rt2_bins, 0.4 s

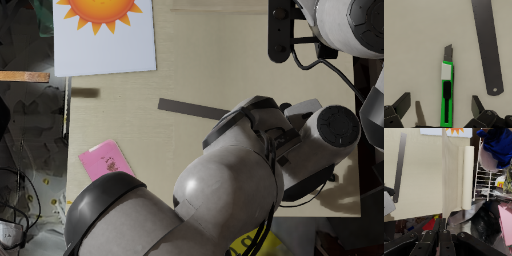R 304 -192 437, 37 -21 -91, 80 -42 42, 3. L 145 -150 20, 0 0 -100, 60 -80 0, 88. Camera 55 153 1309, 20 -11 -97, -47 -88 0

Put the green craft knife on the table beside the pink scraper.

0 128 128 128 128 128 128 255 128 128 123 128 128 128 0
